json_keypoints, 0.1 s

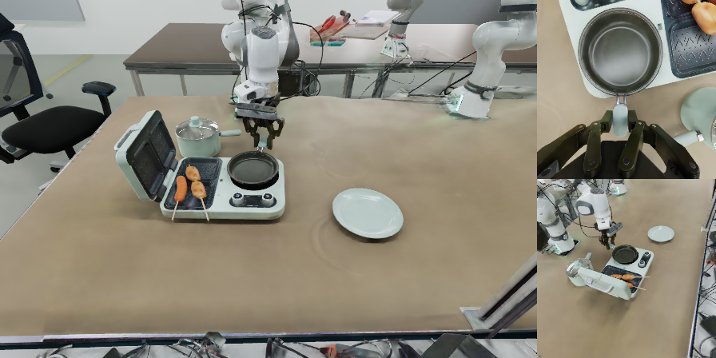R 406 40 81, 0 -1 -100, -26 -97 1, 29. Camera 1247 35 619, -77 2 -64, 2 100 0
{"arm": {"points": [406.2, 41.1, 201.2, 412.1, 63.4, 80.9, 399.5, 16.1, 81.5]}}

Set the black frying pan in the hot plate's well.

{"arm": {"points": [415.7, 43.3, 194.6, 419.2, 53.2, 74.6, 414.2, 33.6, 74.5]}}
